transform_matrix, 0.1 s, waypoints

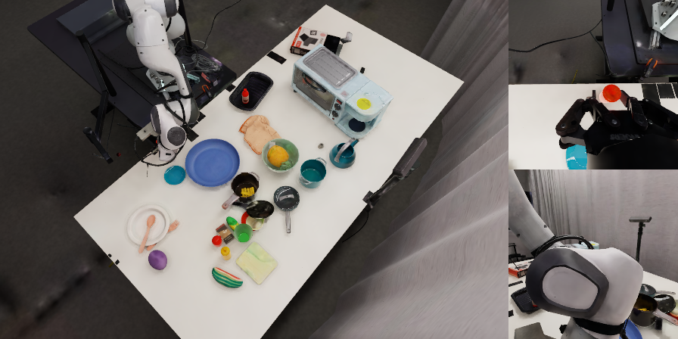R 292 -310 66, -58 1 -81, 0 100 1, 58. Camera 1142 -617 1380, -30 34 -89, 74 67 0
matrix: -0.813 0.002 -0.582 0.292 -0.002 1.000 0.007 -0.310 0.582 0.007 -0.813 0.066; gripper: 0.058

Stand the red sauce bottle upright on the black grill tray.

matrix: -0.819 0.001 -0.575 0.291 0.003 1.000 -0.002 -0.307 0.574 -0.003 -0.819 0.070
